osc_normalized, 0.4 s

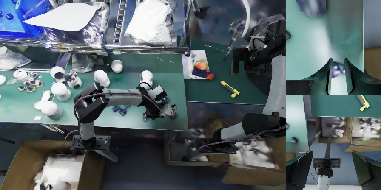R 265 -391 325, 47 0 -88, 0 -100 0, 87. L 156 -12 41, -11 -43 -89, -98 21 2, 26. Camera -172 37 886, 48 2 -87, 3 -100 -1

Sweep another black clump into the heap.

[0.000, 0.000, 0.000, 0.000, 0.000, 0.000, -1.00, -0.010, 0.016, -0.085, 0.026, 0.005, -0.085, 0.40]
